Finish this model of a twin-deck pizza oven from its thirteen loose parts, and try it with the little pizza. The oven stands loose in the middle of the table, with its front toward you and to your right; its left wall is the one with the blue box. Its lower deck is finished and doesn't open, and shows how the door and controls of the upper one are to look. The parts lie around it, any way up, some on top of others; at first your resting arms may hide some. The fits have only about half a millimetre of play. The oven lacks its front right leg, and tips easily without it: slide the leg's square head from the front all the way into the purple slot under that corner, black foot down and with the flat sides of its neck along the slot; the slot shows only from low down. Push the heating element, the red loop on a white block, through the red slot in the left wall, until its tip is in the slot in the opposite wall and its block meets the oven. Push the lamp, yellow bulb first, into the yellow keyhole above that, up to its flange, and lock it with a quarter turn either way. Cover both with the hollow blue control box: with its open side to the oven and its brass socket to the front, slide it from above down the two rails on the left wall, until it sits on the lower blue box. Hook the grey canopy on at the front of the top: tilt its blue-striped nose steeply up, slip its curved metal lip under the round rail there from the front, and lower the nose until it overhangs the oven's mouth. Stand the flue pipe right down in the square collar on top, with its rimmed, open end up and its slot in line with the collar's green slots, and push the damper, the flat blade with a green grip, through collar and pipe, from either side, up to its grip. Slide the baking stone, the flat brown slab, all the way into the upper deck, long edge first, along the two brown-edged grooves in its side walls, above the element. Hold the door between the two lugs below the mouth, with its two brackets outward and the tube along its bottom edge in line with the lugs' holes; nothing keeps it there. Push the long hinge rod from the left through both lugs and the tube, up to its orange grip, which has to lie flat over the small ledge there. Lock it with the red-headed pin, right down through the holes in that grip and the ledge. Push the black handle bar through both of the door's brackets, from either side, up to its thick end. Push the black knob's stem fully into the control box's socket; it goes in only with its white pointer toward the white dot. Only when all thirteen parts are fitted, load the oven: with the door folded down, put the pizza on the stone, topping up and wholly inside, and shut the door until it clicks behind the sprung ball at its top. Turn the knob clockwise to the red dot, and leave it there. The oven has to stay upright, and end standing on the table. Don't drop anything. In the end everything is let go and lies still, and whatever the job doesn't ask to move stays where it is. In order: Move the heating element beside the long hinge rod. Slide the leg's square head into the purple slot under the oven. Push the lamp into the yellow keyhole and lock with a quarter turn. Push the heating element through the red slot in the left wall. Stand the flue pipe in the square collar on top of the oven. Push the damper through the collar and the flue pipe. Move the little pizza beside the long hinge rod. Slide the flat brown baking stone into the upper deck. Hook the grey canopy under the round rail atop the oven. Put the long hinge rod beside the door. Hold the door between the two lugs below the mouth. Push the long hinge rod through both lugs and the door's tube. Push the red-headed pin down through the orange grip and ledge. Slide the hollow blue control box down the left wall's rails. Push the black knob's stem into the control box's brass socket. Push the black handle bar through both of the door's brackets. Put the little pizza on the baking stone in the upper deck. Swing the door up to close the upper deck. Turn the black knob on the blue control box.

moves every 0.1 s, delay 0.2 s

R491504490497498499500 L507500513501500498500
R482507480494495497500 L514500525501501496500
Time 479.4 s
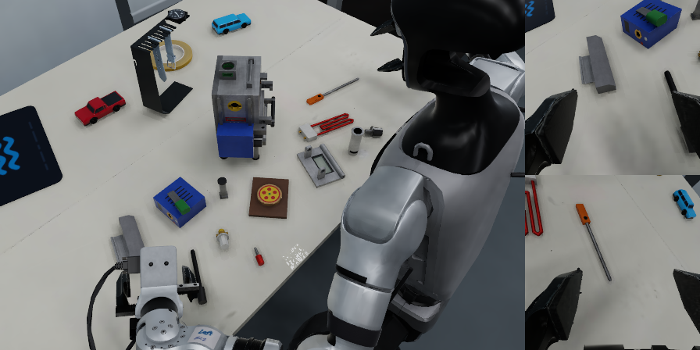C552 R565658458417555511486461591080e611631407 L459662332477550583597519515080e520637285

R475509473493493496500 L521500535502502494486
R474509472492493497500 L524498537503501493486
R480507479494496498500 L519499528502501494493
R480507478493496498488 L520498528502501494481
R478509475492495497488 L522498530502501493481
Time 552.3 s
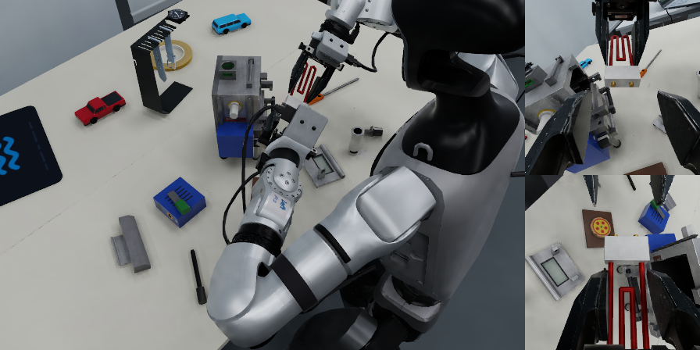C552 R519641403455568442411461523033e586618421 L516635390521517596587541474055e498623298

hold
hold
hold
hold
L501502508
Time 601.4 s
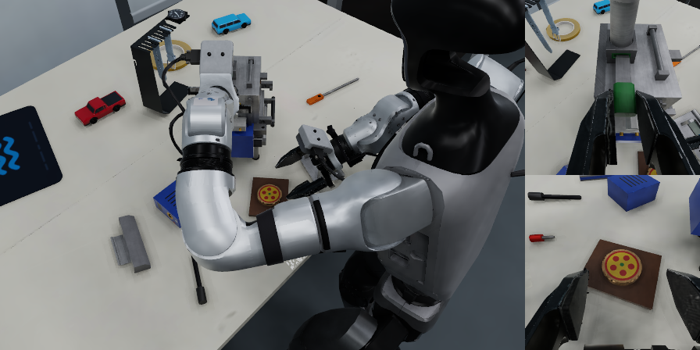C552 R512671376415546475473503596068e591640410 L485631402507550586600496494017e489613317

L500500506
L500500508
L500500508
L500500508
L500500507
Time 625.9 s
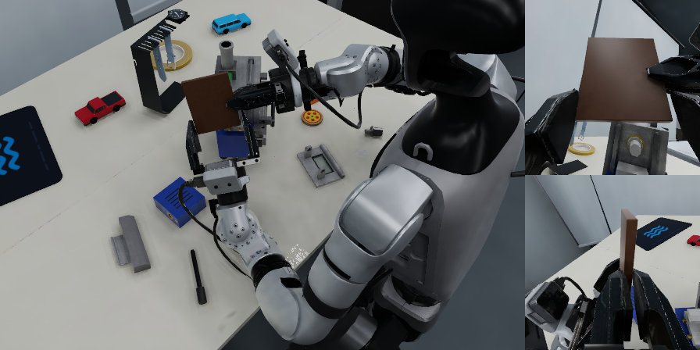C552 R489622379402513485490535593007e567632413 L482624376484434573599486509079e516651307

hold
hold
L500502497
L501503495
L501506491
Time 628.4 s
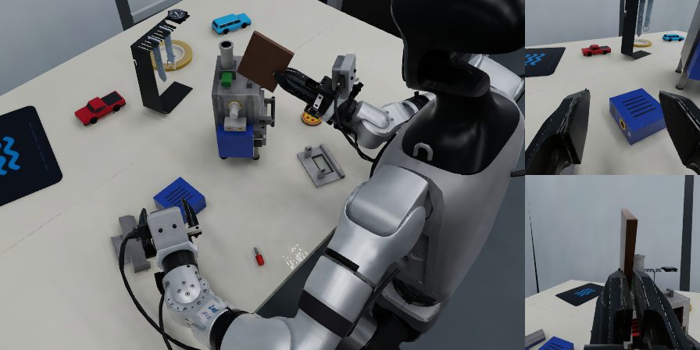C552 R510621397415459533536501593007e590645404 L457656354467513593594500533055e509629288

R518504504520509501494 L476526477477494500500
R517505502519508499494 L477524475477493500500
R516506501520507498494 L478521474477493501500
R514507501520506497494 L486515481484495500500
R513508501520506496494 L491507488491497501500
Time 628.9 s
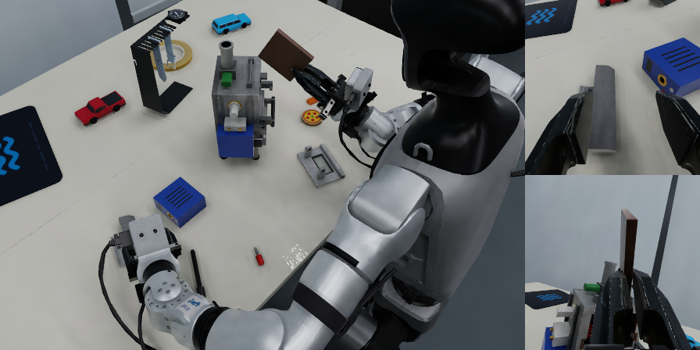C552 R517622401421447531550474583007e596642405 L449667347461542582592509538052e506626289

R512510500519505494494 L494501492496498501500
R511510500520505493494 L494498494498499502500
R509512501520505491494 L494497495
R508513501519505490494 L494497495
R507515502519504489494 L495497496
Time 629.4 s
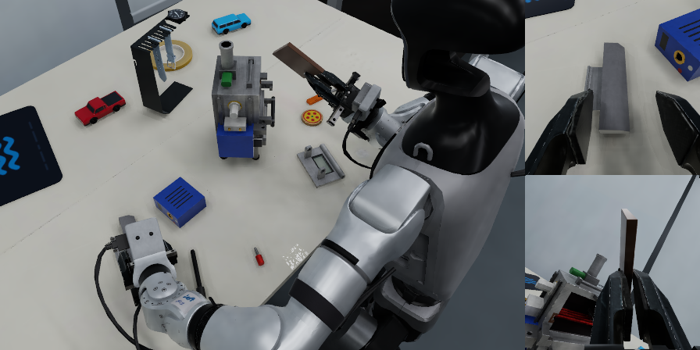C552 R522625402419445520552447567007e602637407 L448669345461548578591511539052e505624289

R506515502518504488494 L496497498
R504517502518503487494e511489500 L498498499
R504518502517503486494
R503517503517502486494
R503519504517502485494
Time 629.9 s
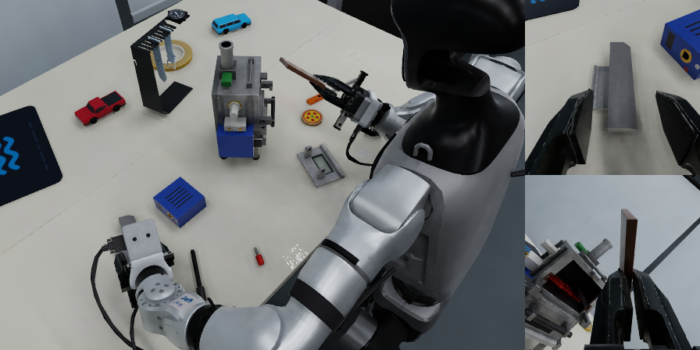C552 R524631403411455510544423546007e606632409 L447669344459548578591513539052e505624289

R502520505516502485494
R502522506516502484494
R501523507515502483494
R500524508515501482494
R498523511514501481494
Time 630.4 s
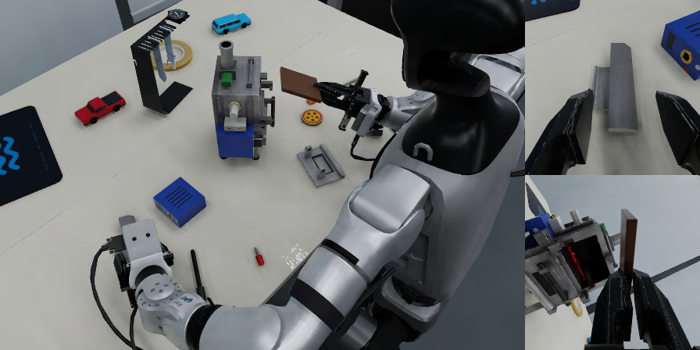C552 R525639406403474503526406523007e608626411 L447669344459548578591513539052e505624289

R497522512513501483494
R498517510509501487494
R497514509506501490494
R496511509505501492494
R496510509504501493494
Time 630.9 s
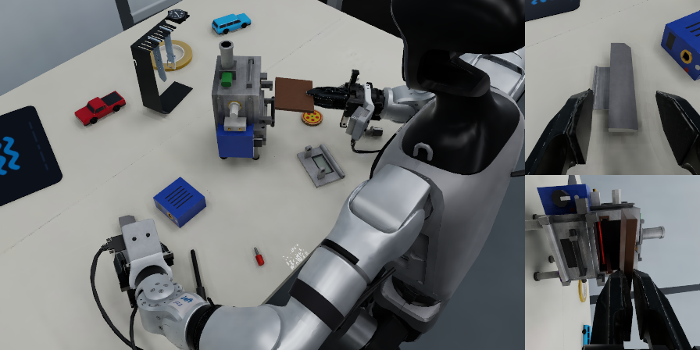C552 R523646409400494500506400507007e608623412 L447669344459548578591513539052e505624289

R498508508503501495494
R497506505501501496494
R495504503
R495503502
R497504502
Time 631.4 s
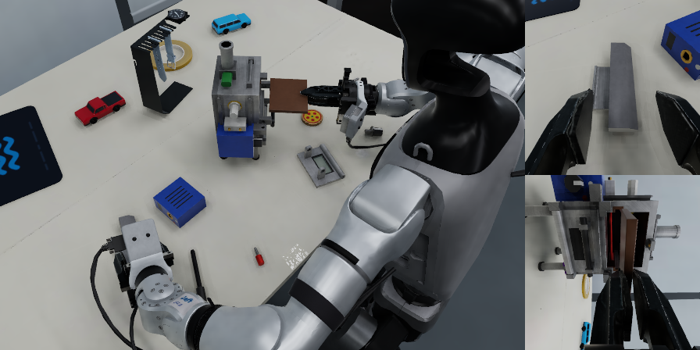C552 R520647411400500499500400503007e606623413 L447669344459548578591513539052e505624289

R498504503
R499503503
R500503503
R501503503
R501503503
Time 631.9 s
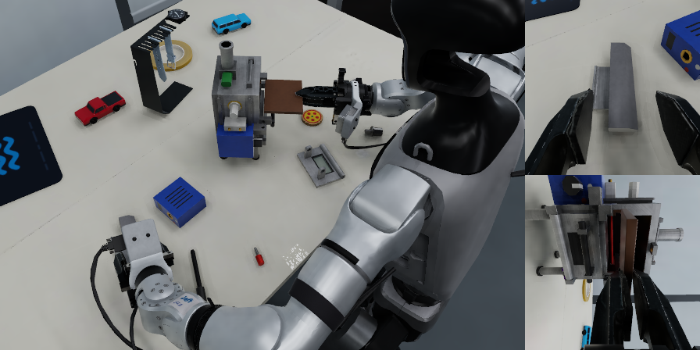C552 R518648411400500499500400503007e605624414 L447669344459548578591513539052e505624289

R502503503
R502503502
R501501502
R501501501
hold
hold
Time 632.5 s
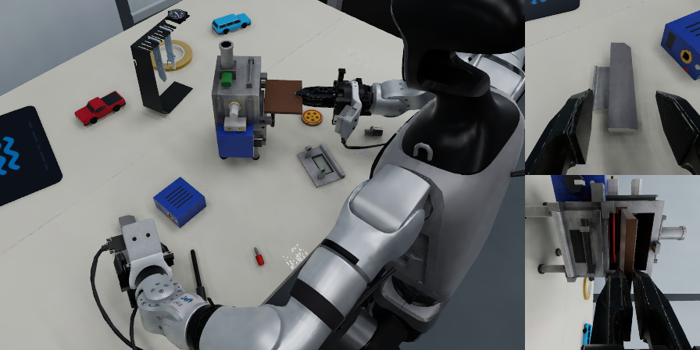C552 R518648412400501500499400503007e605624414 L447669344459548578591513539052e505624289

hold
R500501501
R499502502501499500493
R499502502
hold
R498499500
R498499500
R497499500
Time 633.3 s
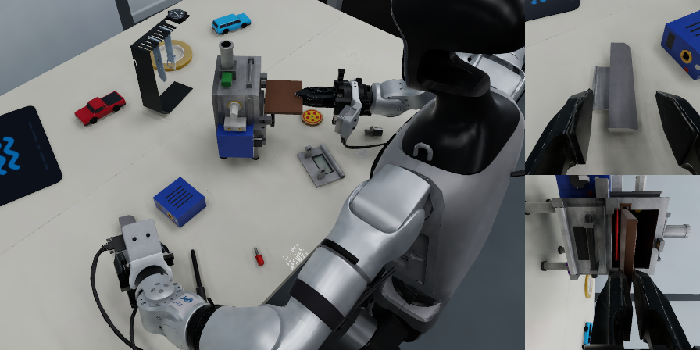C552 R518649413400502500498400502007e605624414 L447669344459548578591513539052e505624289

R497500500
R497500500
R497501500
R497501500
R498501500
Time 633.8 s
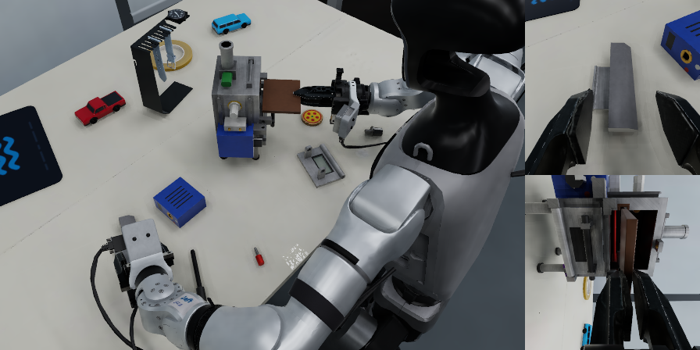C552 R517649413400501500499400502007e604625414 L447669344459548578591513539052e505624289

hold
R499500500
hold
R498500500
R498500500
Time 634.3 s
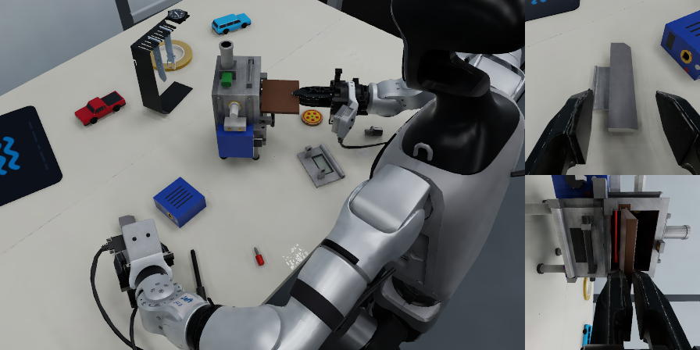C552 R517649413400501500499400502007e604625414 L447669344459548578591513539052e505624289

R498500500
R497500501
R496500501
R494500501
R493501501
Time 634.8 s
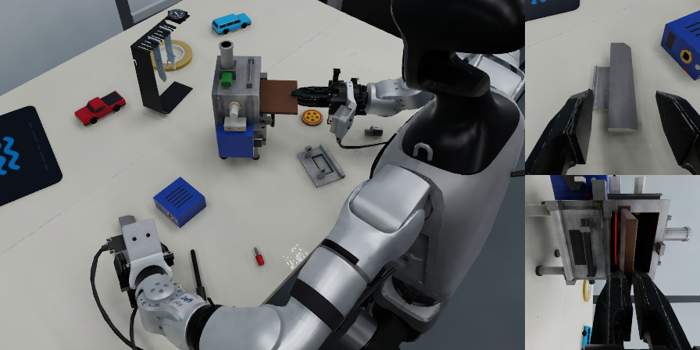C552 R516649413400501499499400502007e603626414 L447669344459548578591513539052e505624289

R492501501
R492500501
R493500501
R493500501
R492501501
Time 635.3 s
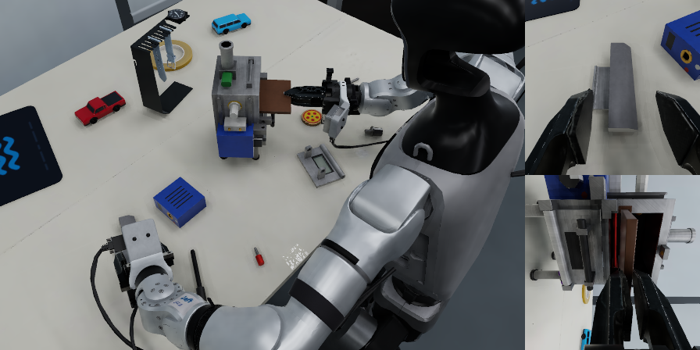C552 R512649413400501499499400502007e601628414 L447669344459548578591513539052e505624289

R493501501
R493500501
R493500501
R493500501
R493500501
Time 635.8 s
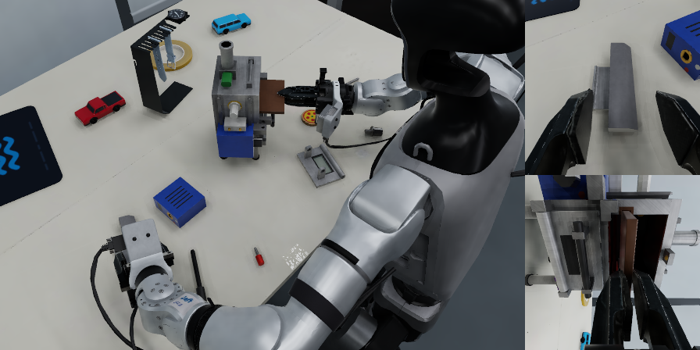C552 R509649413400501499499400502007e598629415 L447669344459548578591513539052e505624289

R492500501
R492500501
R492500501
R492500501
R493500501
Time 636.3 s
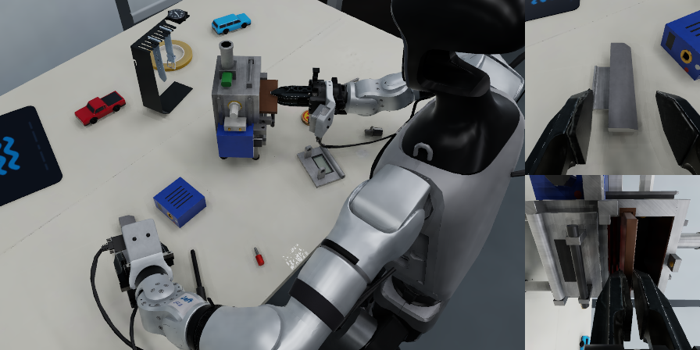C552 R506649413400501499499400502007e596631415 L447669344459548578591513539052e505624289

R493500501
R492500501
R492500501
R492500501
R492500501
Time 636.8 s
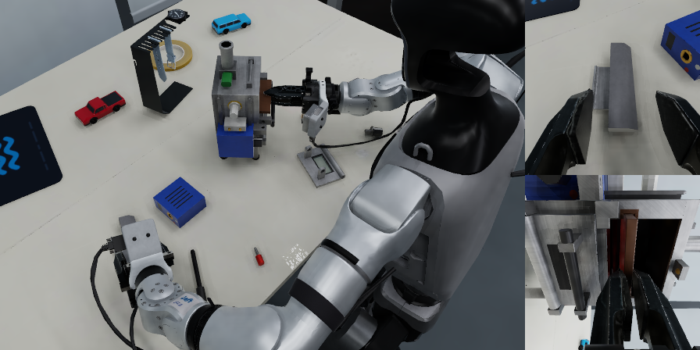C552 R503649413400501500499400502007e593632415 L447669344459548578591513539052e505624289

R493500501
R493500501
R493500501
R494500501
R495500501
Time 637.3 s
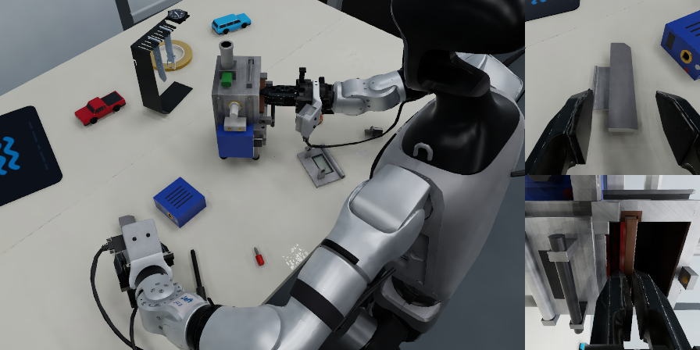C552 R500649413400501500499400502007e590633415 L447669344459548578591513539052e505624289

R497500501
R497500500
R497500501
R497500501
R498500500
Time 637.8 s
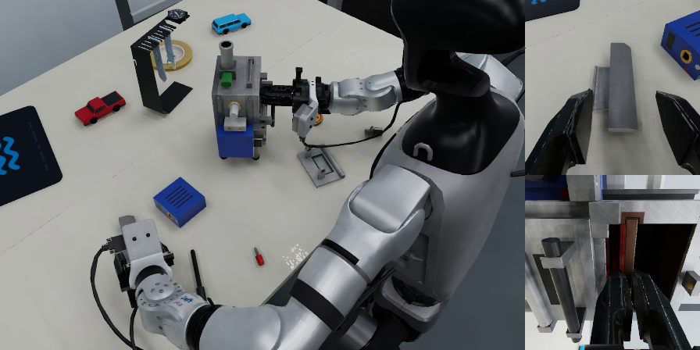C552 R498649413400501499499400502007e589633415 L447669344459548578591513539052e505624289

hold
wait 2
L497505505
L494510510
L491514512
L491517511
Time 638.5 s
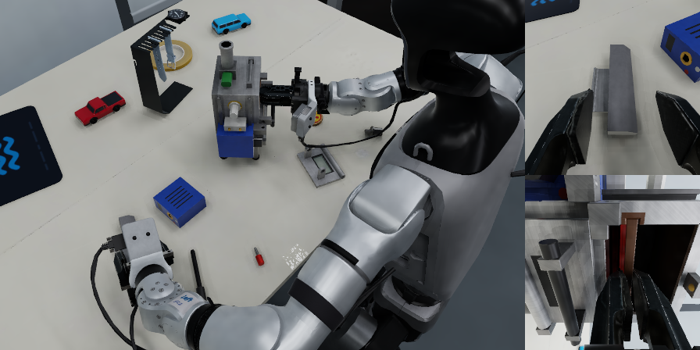C552 R498649413400501499499400502007e589633415 L446669347459546579591513539052e505626290

L492516509
L494515508
L496512506
L497509505
L498506503499500500493
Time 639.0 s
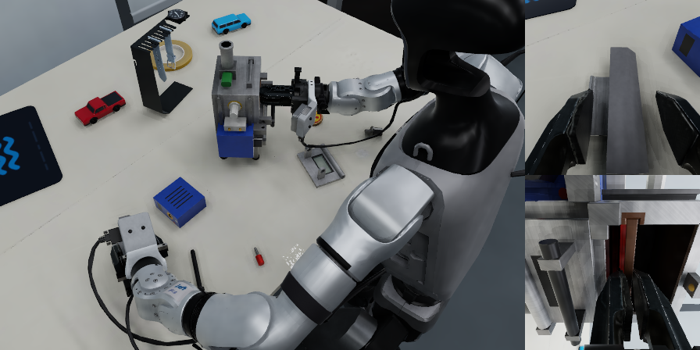C552 R498649413400501499499400502007e589633415 L443674351459547578591513540052e503631296

L500504503499500500493
L501502503500500500490
L501500504500500500493
L501500504
L502500504
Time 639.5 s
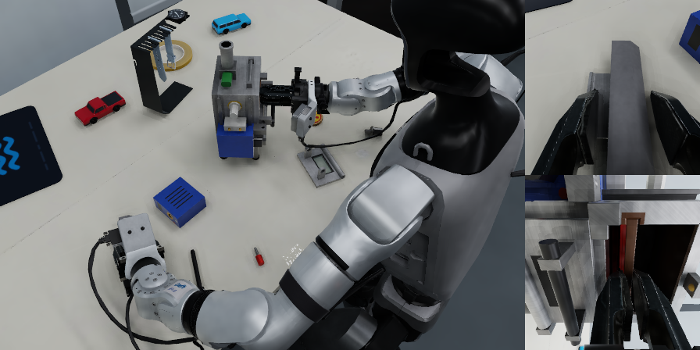C552 R498649413400501499499400502007e589633415 L442676351458548577590514541040e502633298

L500500502
hold
L500500501500501500460
L500501500500500499460
L500501500500500500473
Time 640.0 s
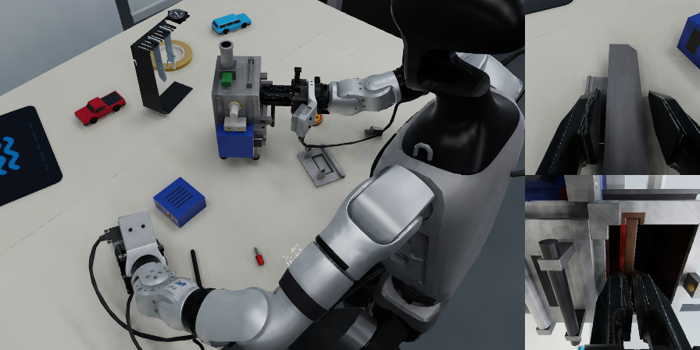C552 R498649413400501499499400502007e589633415 L442676352459548578591513540028e502633298

L500501500500500500473
L500501500500500500473
L500498500
L501495499
L501486500
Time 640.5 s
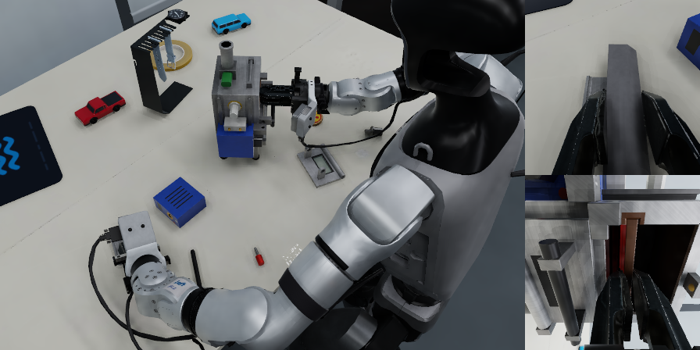C552 R498649413400501499499400502007e589633415 L442676353459548578591513540028e502632298

L500477500
L499480502
L500488503
L499495501
L498495500
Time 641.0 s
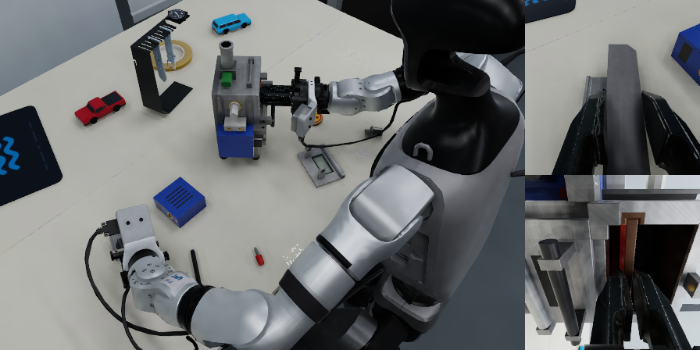C552 R498649413400501499499400502007e589633415 L443671353460549577591514539028e502629295

L498495500
L498495500
L498496500
L498497500
hold
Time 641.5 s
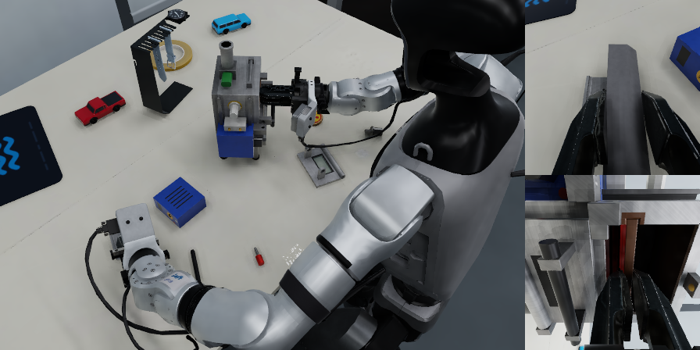C552 R498649413400501499499400502007e589633415 L443671352459549577591513539028e502629295

hold
hold
R498500500
R498500500
hold
hold
R499500500500500500514
R498500500500500500506
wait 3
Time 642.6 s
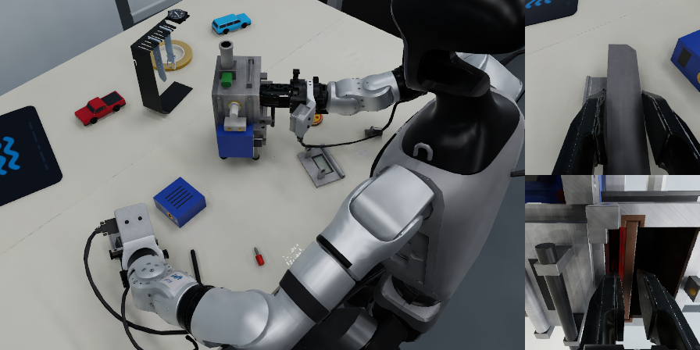C552 R497649413400501499499400502013e588633415 L442670352459548577591513539028e502628295

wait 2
R502500500 L505490500500501498490
R503500500 L509481501500502497490
R504500499 L516472505501503493490
R505499499 L519469509502504490490
R504499499 L517471509502504490490
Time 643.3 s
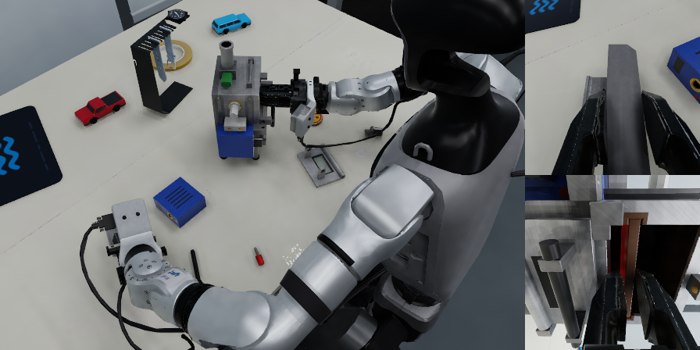C552 R498649413400502499498400502013e589633415 L444664352462549578592512538028e502623293

R504499499 L517471511502505489490
R505498499 L517470511502505488490
R505499500 L517467512502505488490
R503498500 L512478509502503491490
R505498500 L513478511501504490490
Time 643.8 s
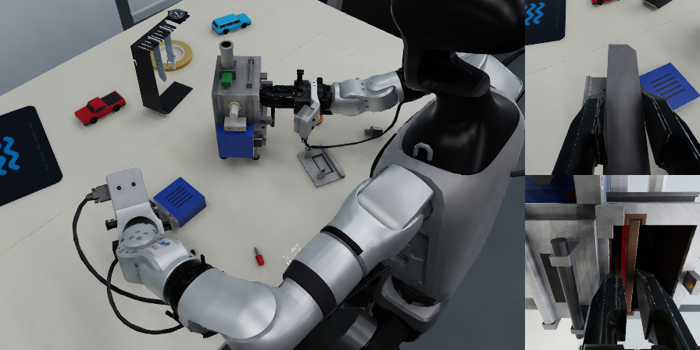C552 R500649413400502499498400502013e590633415 L450649356474552582595498532028e501612291

R507498500 L514474513501505489490
R508498499 L514470513501505488490
R511498498 L516473513501505487490
R514498499 L517473513500505486490
R511498499 L512485508499503489490
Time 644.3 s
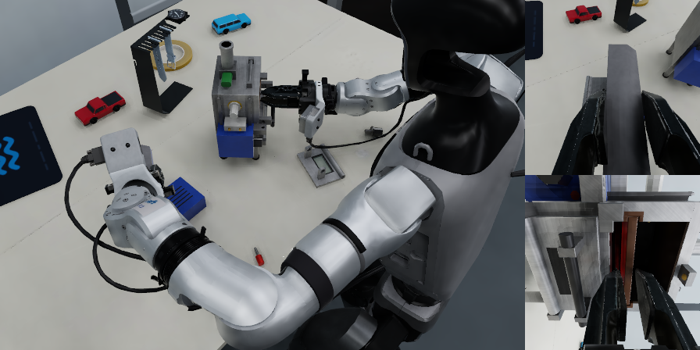C552 R503650413400502499498400502013e593631415 L455635364488551585596484523028e499607294

R515499505497501498500 L513489508498503487490
R523502512495502495500 L514485511499505486490
R525504515491504492500 L517477517500506485490
R521504513489504491500 L517481516498505485490
R513503508491503493500 L513491511497503488490
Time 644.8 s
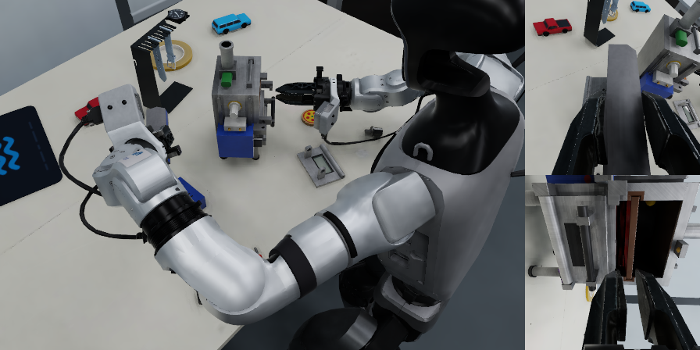C552 R512651417400508502492400505013e599627415 L462622372505547588594468512028e495606300

R511505508491504491500 L514492513497504488490
R511506509490504490500 L517489518498505486490
R512507510490505489500 L519485522499506486490
R510507510490505489500 L520490522498505486490
R509507509490504489500 L522492524498506486490
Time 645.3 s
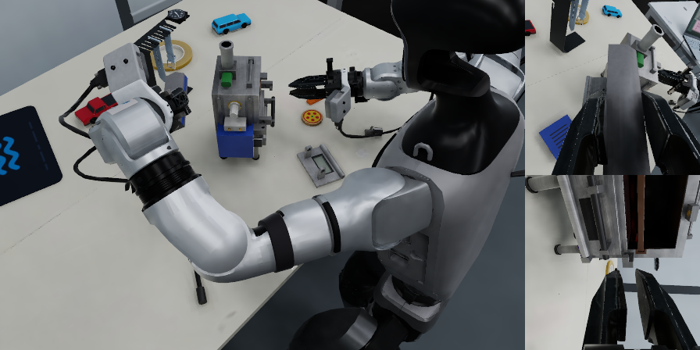C552 R517653422403523507478404517013e603620416 L470613381521544587587451504028e491604311

R509508510490505489500 L526491527499506485490
R508507510490505489506 L529493528500507486490
R508507510490506489506 L530496529500507486490e500499523
R508506510491505489500 L530496528501506488490e501499520
R509508512489506487505 L528499527501505490490
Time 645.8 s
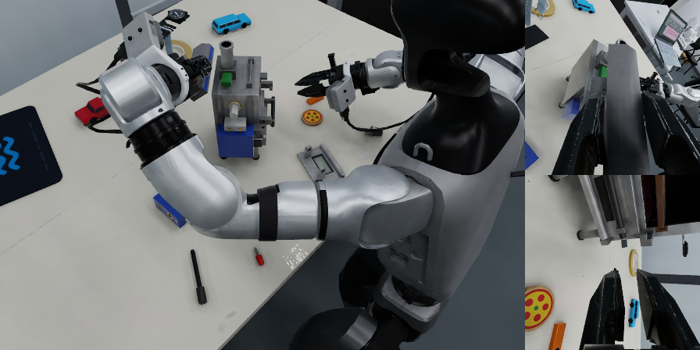C552 R521656426409540509464412531018e604615416 L479610392536538585576435497028e489603323

R509510514488507485500 L529504526501506491490
R510511516487508484505 L525506522501505493490
R511511517487509483500 L521505518501504494490
R511511517487509482505 L520504515501503496490
R510511517487509483500 L520505514501504497490
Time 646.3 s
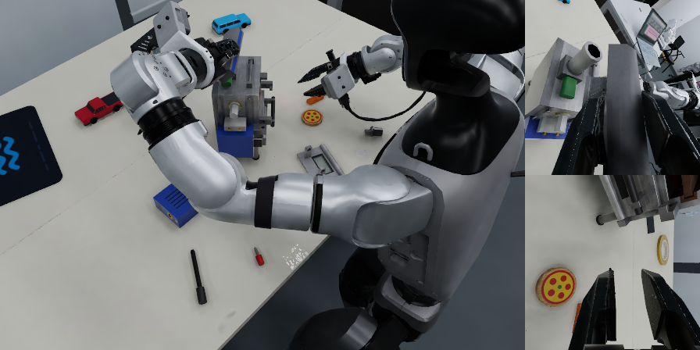C552 R524660430421561507449429548025e602613417 L488612403544533584568427493028e489606330

R511512516486509483506 L519503512501504497490
R512512516486509482505 L516502510501504498490
R512512515486509482506 L520507513501504497490
R512513515486510482500e483509505 L524513517501504497490
R514513516486510482500 L529516520501504497490
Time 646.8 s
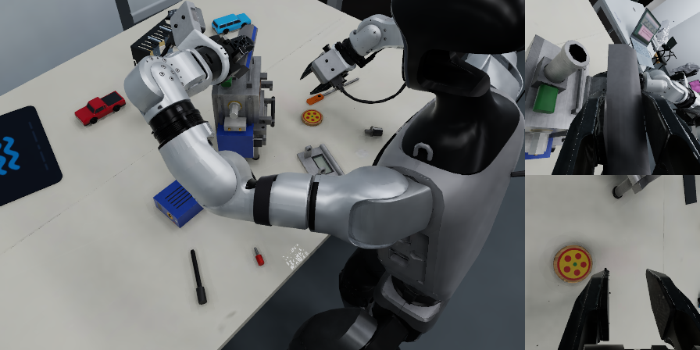C552 R527663436440580501439454565034e597614419 L494615408547531583564424492028e490612335

R513510517488509483500 L528513520502503498490
R510504515493507489500 L521508513502503498490
R512507513492507488500 L518507511502503499490
R513508513491507487500 L518509510501503500490
R510506513493506489500 L517509509501503501490e509513512
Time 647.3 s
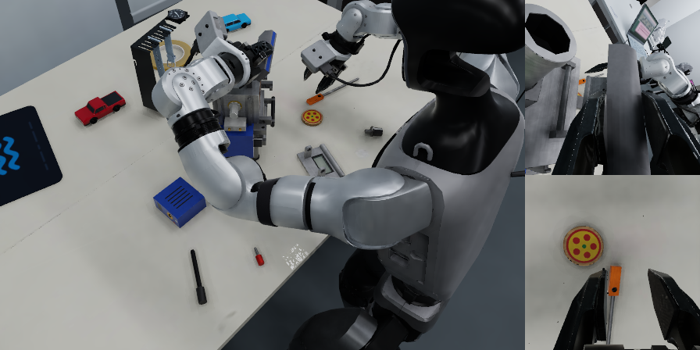C552 R531667440459591492439479576035e589616421 L502622415550527582560421490028e493620339

R513506512494505491500 L510506505e507509510
R513504510495504493500 L505503501
R511503509496503494500 L501502499
R509502508497503494500 L504503500500503501490
R508502507497502495500 L504503500
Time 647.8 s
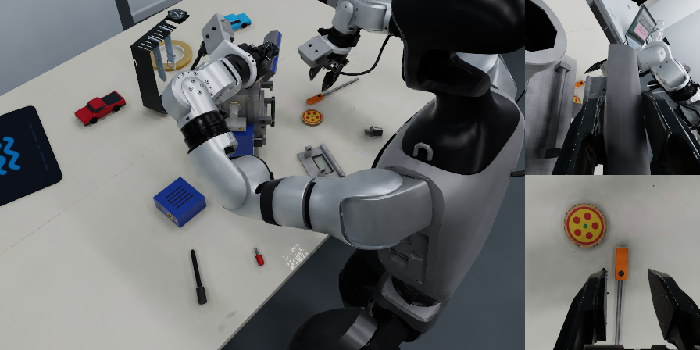C552 R535670444471595486442495582035e583617422 L504624417550526583560421489028e495623341

R508502508496502495500 L504502500
R507501507497502497500 L505502500499503501490
R505500505 L505502500499503501490
R503499502 L504502500499503501490
R502499501 L505501501500503502490
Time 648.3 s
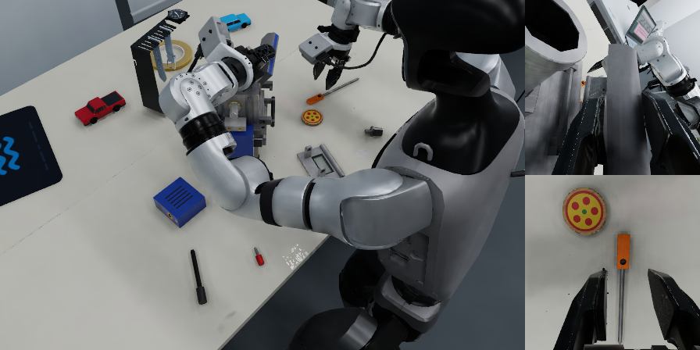C552 R537671446476595482444501583035e580617422 L502625417550526583559420489028e495623341

R502499502 L507501501500503502490
R502499502 L508500501500503502490
R502499502 L508499501500503502490
L508499501500503502490
L508499501500503502490
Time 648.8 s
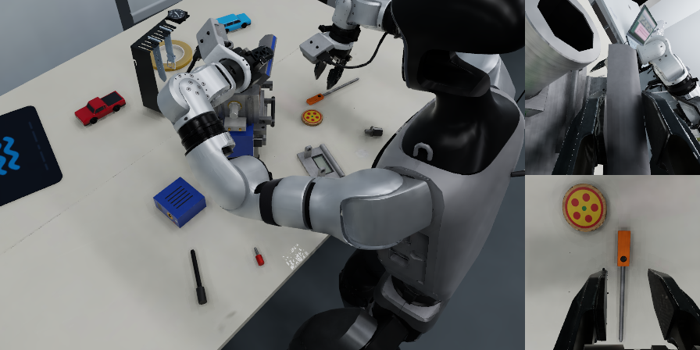C552 R537671447476595482444502583035e580617422 L502626417550526583559420490028e495623341

L507499501500503501490
L505499500
L503500500
hold
hold
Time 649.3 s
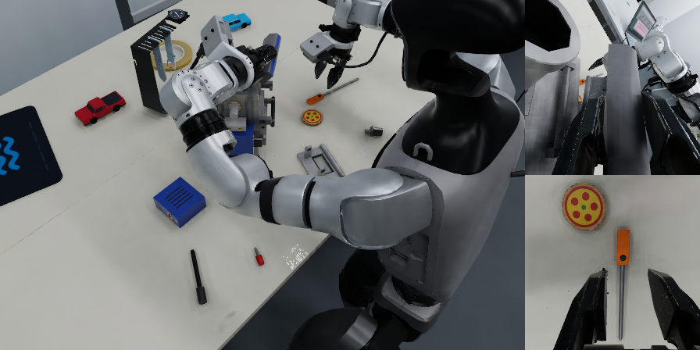C552 R537670447476595482444501583035e580617422 L503625417552527581560421488028e495622342

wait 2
L498502501
L495503501
L493504501
L492503501
L492502501
L492501501
